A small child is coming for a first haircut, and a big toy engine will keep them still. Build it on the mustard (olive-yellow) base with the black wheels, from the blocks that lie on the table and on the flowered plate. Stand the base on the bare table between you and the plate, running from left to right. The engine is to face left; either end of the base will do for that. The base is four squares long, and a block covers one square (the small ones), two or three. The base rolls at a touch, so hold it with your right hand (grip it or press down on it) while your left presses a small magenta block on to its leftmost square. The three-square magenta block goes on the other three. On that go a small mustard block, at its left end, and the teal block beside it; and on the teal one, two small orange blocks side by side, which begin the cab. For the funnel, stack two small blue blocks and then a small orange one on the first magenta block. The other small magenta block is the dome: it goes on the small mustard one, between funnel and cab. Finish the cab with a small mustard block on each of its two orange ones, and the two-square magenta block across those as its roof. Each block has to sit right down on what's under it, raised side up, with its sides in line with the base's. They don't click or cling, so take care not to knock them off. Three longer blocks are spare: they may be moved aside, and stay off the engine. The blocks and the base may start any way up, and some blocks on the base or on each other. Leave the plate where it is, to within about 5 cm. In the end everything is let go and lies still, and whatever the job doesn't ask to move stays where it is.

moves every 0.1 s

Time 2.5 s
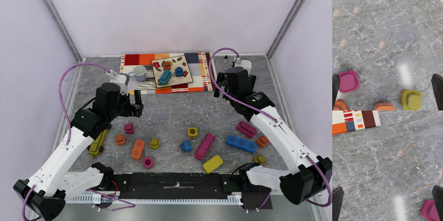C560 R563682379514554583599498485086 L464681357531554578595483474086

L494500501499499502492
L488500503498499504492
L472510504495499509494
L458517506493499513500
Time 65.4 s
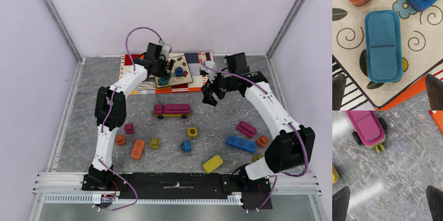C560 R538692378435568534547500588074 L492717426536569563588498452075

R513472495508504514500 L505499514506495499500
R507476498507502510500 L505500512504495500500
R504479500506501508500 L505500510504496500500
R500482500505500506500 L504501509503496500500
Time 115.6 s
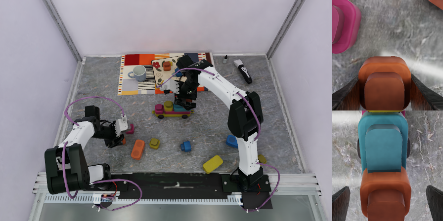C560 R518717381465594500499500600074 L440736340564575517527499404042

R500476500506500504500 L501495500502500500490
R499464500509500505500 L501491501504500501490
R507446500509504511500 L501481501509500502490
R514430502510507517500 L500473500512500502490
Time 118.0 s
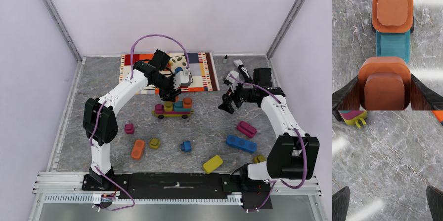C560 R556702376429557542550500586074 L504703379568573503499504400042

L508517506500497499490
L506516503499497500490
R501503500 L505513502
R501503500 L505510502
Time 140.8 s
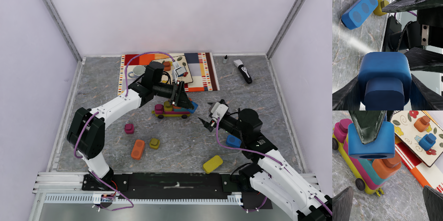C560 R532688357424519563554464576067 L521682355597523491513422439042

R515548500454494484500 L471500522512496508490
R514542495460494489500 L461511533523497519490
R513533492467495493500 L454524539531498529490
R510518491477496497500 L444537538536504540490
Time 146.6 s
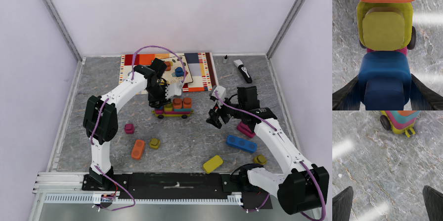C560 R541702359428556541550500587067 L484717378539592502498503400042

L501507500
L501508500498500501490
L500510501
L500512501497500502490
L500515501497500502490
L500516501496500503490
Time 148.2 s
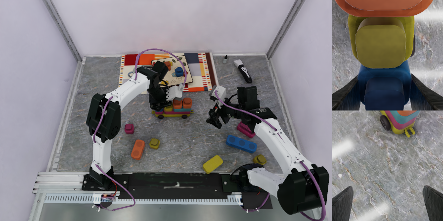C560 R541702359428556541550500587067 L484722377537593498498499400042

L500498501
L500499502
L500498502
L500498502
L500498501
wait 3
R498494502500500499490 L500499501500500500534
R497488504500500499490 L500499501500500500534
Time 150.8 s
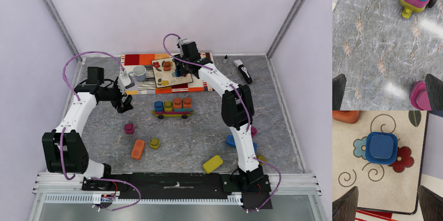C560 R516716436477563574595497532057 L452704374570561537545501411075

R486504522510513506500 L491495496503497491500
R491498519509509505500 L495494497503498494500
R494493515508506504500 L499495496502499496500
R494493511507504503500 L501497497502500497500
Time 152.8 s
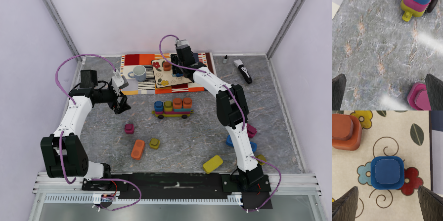C560 R512718441482555581597499522058 L450702373574555540547500412075

R505510508500500500510
R504520512499499500508
R503527513
R501528511
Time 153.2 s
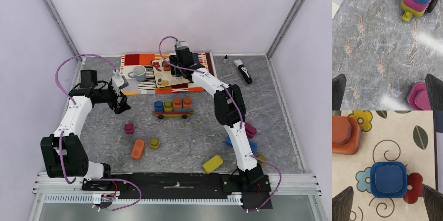C560 R512724444482556581598499522067 L450702373574555540547500412075

R501524509
R500517507500497500500
R498509508502497501500
R498505507502497501500
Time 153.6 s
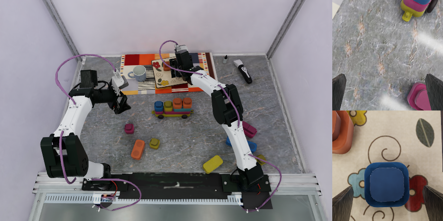C560 R512731445483557581598499522067 L450702373574555540547500412075

R499503506502497501500
R499505505501497500500
R500507505500497500500
R500508505500497500500
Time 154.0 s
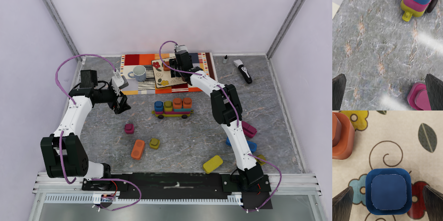C560 R511732447482555581598500522067 L450702373574555540547500412075

R501509504500497499500
R501507503500497499500
R501504502
R500501502
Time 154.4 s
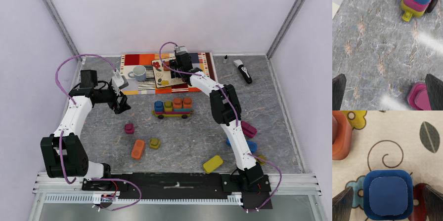C560 R512734447482556581598499522067 L450702373574555540547500412075

hold
hold
hold
hold
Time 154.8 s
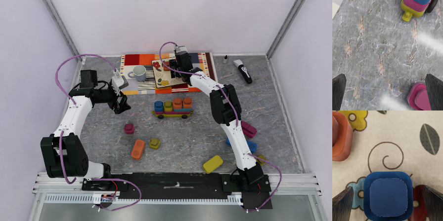C560 R512734448482555581597499523067 L450702373574555540547500412075

hold
hold
hold
hold
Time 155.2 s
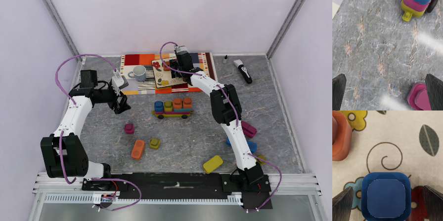C560 R512734448481555581597499524067 L450702373574555540547500412075

hold
hold
R500500499500500500460
R500500500500500500460
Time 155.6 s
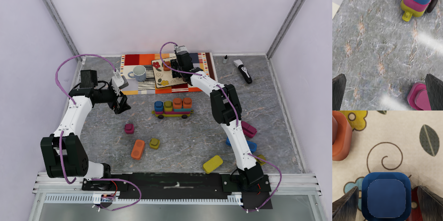C560 R512734448480555581597499524049 L450702373574555540547500412075

R501500500500500500468
R501501499499501500483
R501501499499500500483
R501501499499500500483
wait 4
R498495498
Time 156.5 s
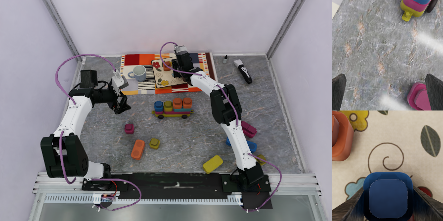C560 R512734448480555581597499525042 L450702373574555540547500412075

R496490497501500501490
R494479495501498501490
R494469493502496501490
R484454476501483499490
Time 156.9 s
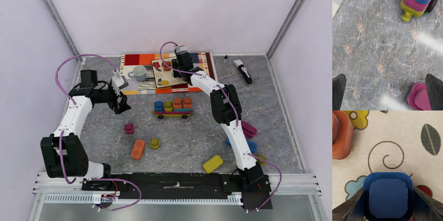C560 R511734447479557580597499526042 L450703373574555540547500412075

R473438460500470497490
R461424436500454496490
R451416420501443496490
R448424403503436498490
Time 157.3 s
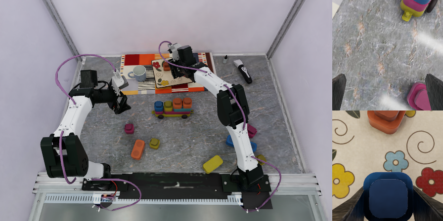C560 R503717433454559566581497559042 L450703373574555540547500412075

R449439393503433499490
R459457389502436501490
R466465391502440503490
R475475402503450505490
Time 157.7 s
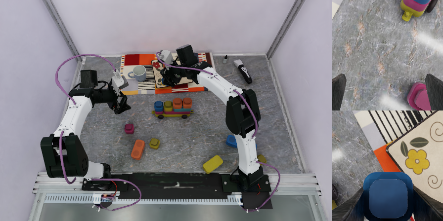C560 R491705406425558532537496593042 L450703373574555540548500412075

R480479411503457507490
R483493431503469507490
R486504449501478506490
R489510467501486504490
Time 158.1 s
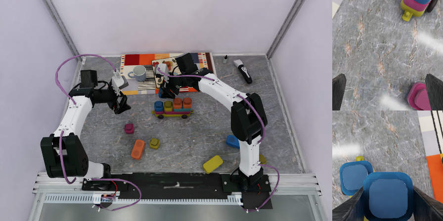C560 R488706389417555510511497599042 L450703373573555540548500412075

R490508479501490504490
R491500486502493504490
R491499488502494504490
R493499487501495503490
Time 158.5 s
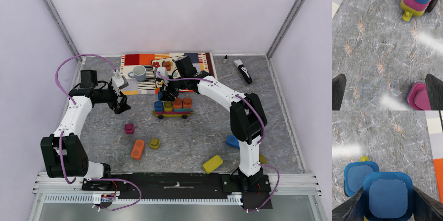C560 R487708388416554509508496600042 L450703373573555540548500412075

R494500486500495503490
R494499487500495503490
R494497487500495503490
R495497487500495503490
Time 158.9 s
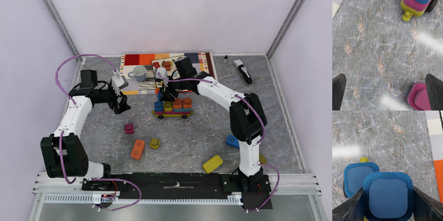C560 R486709388416554509507495600042 L450703373573555540548500412075

R495497487499495502490
R496497488499496502490
R497493492500497502490
R499494495
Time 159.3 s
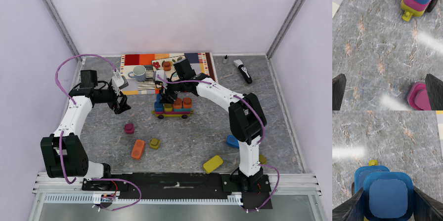C560 R485710384415553504503497600042 L450703373573555540548500412075

R501493498
R501493500
R501494500
R501497501
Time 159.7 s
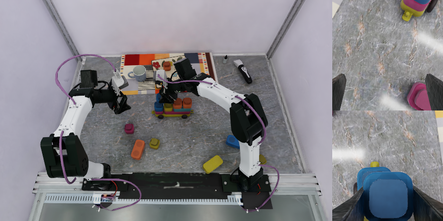C560 R485708384414552504503496600042 L450703373573555540548500412075

hold
R501502501
R501502501
R501502501
R501503501
R501503501
R501502501
R501502501
R501502501
R500502501
R499504499
R498505498
R496506496500499499490
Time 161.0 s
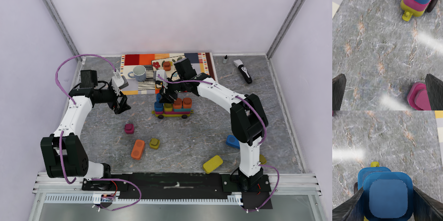C560 R485708384415552504503497600042 L450703373573555540548500412075

R494506495
R493504496
R492505495500498499490
R492506495500498499490
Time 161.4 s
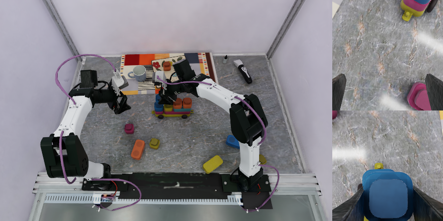C560 R484708382415552503502497600042 L450703373573555540548500412075

R492506495
R492507495500497499490
R493507497
R495507498
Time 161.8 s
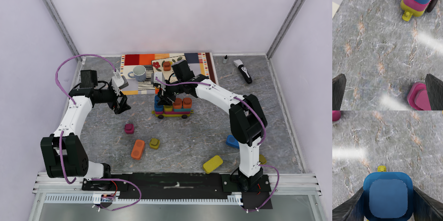C560 R483708381415552502500496600042 L450703373573555540548500412075

R496507499
R496507499
R496507499
R496507499
R496507499
R496506500
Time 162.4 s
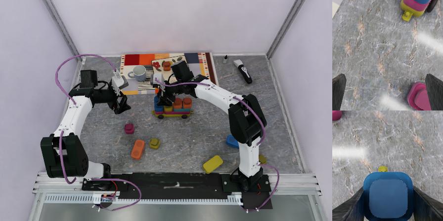C560 R482710381415552501499496600042 L450703373573555540548500412075

R497503501
R499499502
R500496501
R500497501
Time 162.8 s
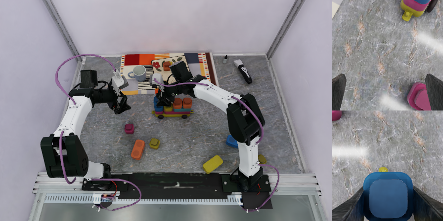C560 R482710381415553500499497600042 L450703373573555540548500412075

R501498500
R501498500
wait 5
R500500500
R500501500
R500504500499501500490
R500506500
R500508501498501499490
R500510501
R500512501
R500515501497501498490
R500516501497501498490
R500517501497501498490
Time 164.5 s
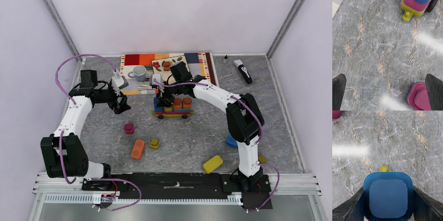C560 R482712381415553500498498600042 L450703373573555540548500412075

R500514501
R500511501
R500509501
R500509501
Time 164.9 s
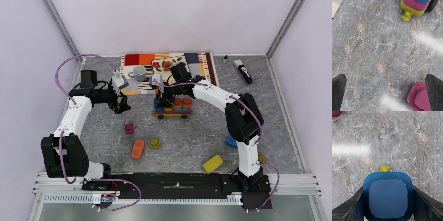C560 R482713381416554499498499600042 L450703373573555540548500412075

R500508501
R500506501
R500503501
hold
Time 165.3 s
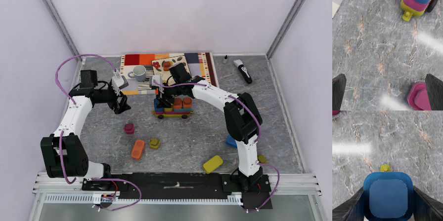C560 R482715381416554499499500600042 L450703373573555540548500412075

hold
hold
R501502500
R501502499
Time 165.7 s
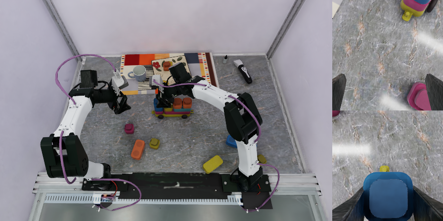C560 R481714381416554499499499600042 L450703373573555540548500412075

R501502499500500499533
R501502499500500499533
R501501500500500499529
hold
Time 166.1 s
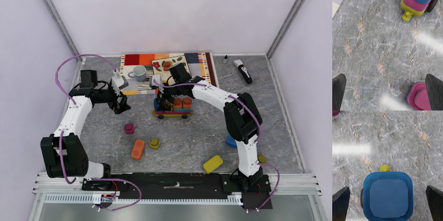C560 R481715381416554499499500600074 L450703373573555540548500412075

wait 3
L501495502500500501500
L503490504500499502500
R500495499501500501500 L504487521498493507500
R500489499502500502500 L505483540497486512500
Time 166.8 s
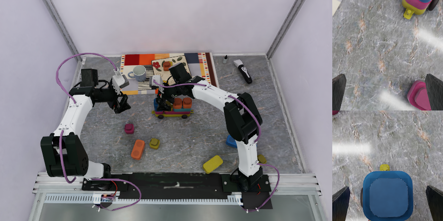C560 R482715381416555500499500600074 L451702375571558540549500413075

R500477499504500503500 L509486567498474516500
R500466499506500505500 L508494582499462518500
R505449501510501506500 L512498592504452514500
R510432503513503508500 L514495599511445511500
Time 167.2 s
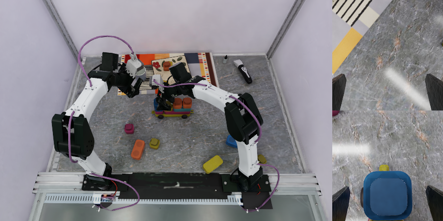C560 R482712381416554501500498600074 L458704395547572552569507428075

R534427506513511504500 L522488599520442503500
R558430508511518499500 L529479598527441497500
R582458505503525490500 L542479589532445490500
R597485504495529483500 L552479582535449485500
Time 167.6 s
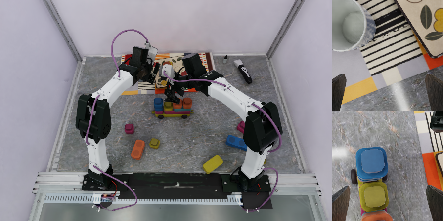C560 R496694384418553519514487598074 L473709420514564575592519466075

R598511496488529480500 L558487570534456481500
R595526487483527479500 L561493560533463479500
R585527480483523481500 L549498550529470480500
R576520477485520484500 L538500543525476482500
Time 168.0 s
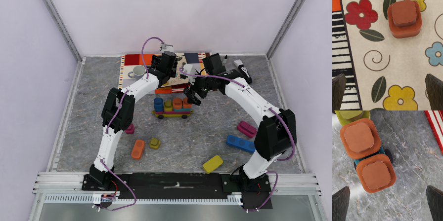C560 R524702382437572528537496593074 L494719435497547588599513496075

R560510478490515488500 L521495536520482486500
R548504480492511491500 L511489531517486488500
R535500484495508494500 L501482525515489490500
R527498488497506496500 L497477522513491492500
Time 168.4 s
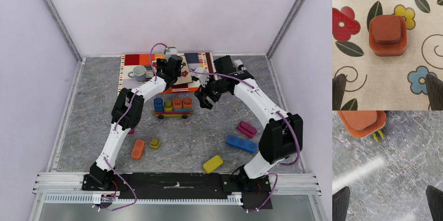C560 R538705378447580528548501588074 L498725441492540591600507506075

R519496490499504497500 L497477519511493493500
R515494492 L499480517510494494500
R511492495 L498482515509494495500
R508492495 L497483513508494495500
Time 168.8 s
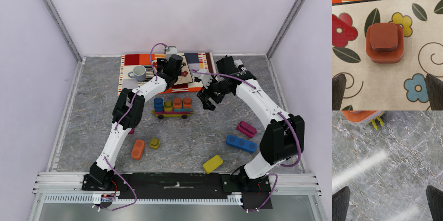C560 R541706376450582527550502587074 L499725443491538592600505507075

R506492496 L497481512508495495500
R505492496 L497479511508495495500
R505492497 L497479511508495495500
R505492497 L497479511508495495500
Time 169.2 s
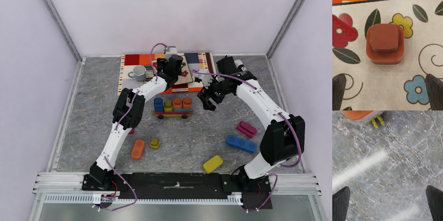C560 R541705376450582528550501587074 L499724444490537592600504509075

R505492497 L497480510508496496500
R503495498 L498486507506497497500
R502499499 L499494503503498499500
R500502500 L500498500
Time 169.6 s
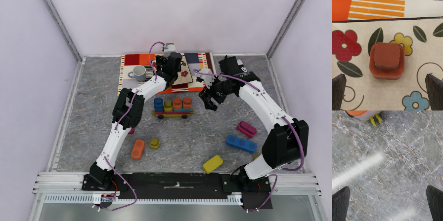C560 R542703375449581530550499587074 L498720447488531594599500513075

R500503500
R500502501 L501501499
R500502501 L502502499
R500502501 L502501499
R500502501 L502502499
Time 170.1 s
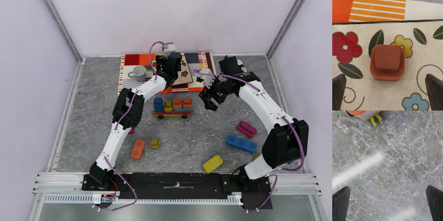C560 R542703375450581530550499587074 L498719447488531594599500513075

R499502501 L501503499
R500502501 L500503498
R499502501 L500503499
R499502501 L500503499
R499502501 L500508501499502500500
L500512504499503500500
L500522510499505501500
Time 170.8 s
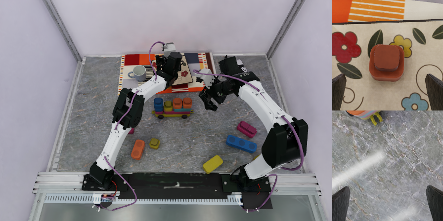C560 R542704375450581529550500587074 L499720447488531594599500512075

L500528515499507501500
L499527518499507501500
L499520518500506500500
L502508516502504499500
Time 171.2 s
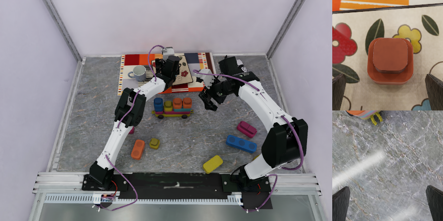C560 R542704375450581529550500587074 L497731451491535593600502509075

L504500514503504499500
L505498512504503499500
L504498509503503499500
L502501509502503500500
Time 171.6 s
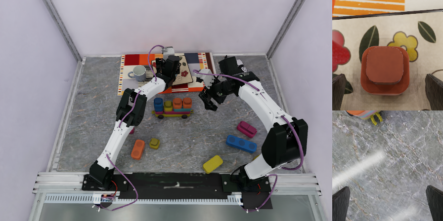C560 R542704375450581529550500587074 L498732453492533594600500508075

L501502509
L500502509
L500502508
L500502507
